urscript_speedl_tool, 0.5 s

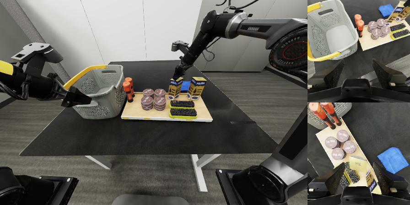R 131 224 465, -34 92 22, 55 0 84, 83. L -256 188 233, 22 80 56, 93 0 -37, 83. Camera 439, -1 68 73, 100 1 0

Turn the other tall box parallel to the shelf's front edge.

speedl(in_tool([-0.001, -0.001, 0.000, 0.00, 0.00, 0.00]), a=5) # right
rq_move(53) # right
speedl(in_tool([0.000, 0.000, 0.000, 0.00, 0.00, 0.00]), a=5) # left
rq_move(54) # left
